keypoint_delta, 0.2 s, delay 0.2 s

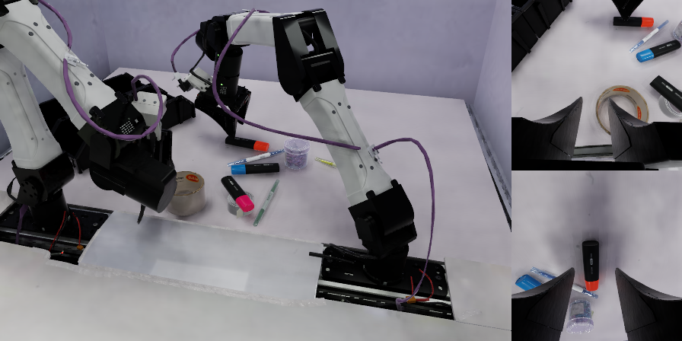R -51 521 945, -16 97 18, 34 -12 93, 56. L -182 487 726, 27 32 91, 96 2 -29, 35. Camera 571, 0 57 82, 100 0 0

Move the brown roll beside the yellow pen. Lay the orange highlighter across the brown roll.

R499508499498498508496498499 L498509503501487503510489502
